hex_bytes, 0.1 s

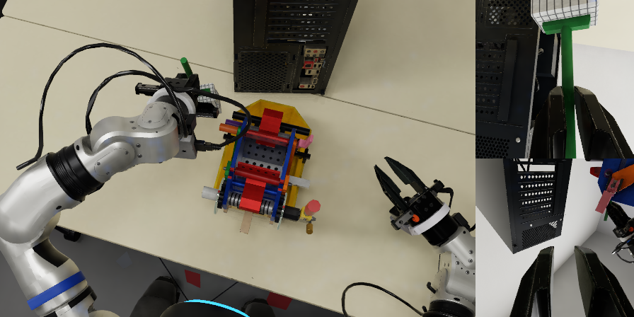R 221 718 232, -63 -11 77, -78 12 -62, 17. L -71 669 355, 17 59 79, -99 10 14, 9. Camera 942, 0 95 32, 100 0 0

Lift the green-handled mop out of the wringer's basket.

800800800800800800CD68478238277E28087FFFFF
